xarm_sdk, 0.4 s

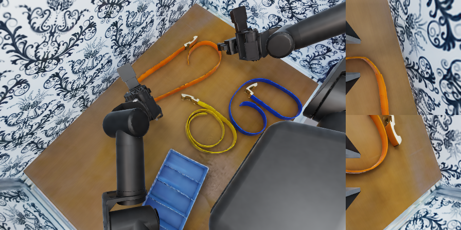R 359 -506 89, 55 -29 -78, -47 -88 0, 44. L 499 -94 89, 59 -19 -79, -31 -95 -1, 44. Camera 176 51 840, 19 -22 -96, -76 -65 0
right.set_servo_cartesian([359.5, -506.2, 88.9, 179.7, -38.3, -27.7])
right.set_gripper_position(349)
left.set_servo_cartesian([499.3, -93.6, 89.4, -179.6, -38.2, -18.1])
left.set_gripper_position(349)

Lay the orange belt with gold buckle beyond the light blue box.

right.set_servo_cartesian([361.6, -505.6, 77.6, 179.7, -38.3, -27.4])
right.set_gripper_position(356)
left.set_servo_cartesian([502.7, -93.3, 77.8, -179.5, -38.1, -18.0])
left.set_gripper_position(352)
